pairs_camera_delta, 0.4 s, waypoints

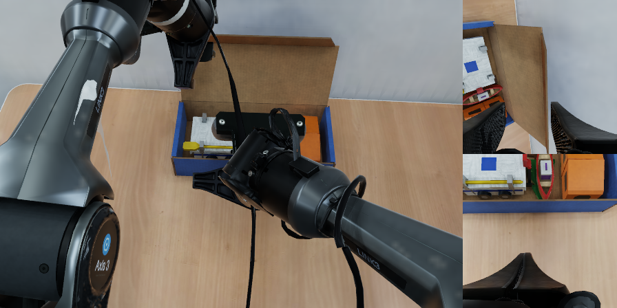R 35 50 628, 3 16 99, 100 6 -4, 0. L -34 -164 597, 25 0 97, 7 -100 -2, 43. Camera 655, 0 -56 -83

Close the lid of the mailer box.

R: position x=-4 y=-4 z=+0 rotation rx=+1.2 ry=-0.9 rz=-1.1 | L: position x=-23 y=-53 z=+78 rotation rx=+10.6 ry=-4.0 rz=+7.2 grip=-43
